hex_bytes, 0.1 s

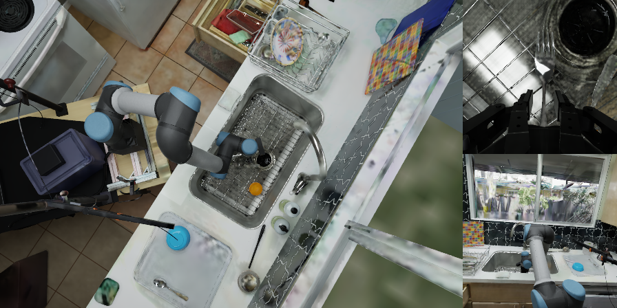R 89 1517 145, 0 100 0, 29 0 -96, 28. Camera 1576, 0 100 9, 100 0 0

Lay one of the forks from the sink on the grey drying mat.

7FF800812800800800ACE
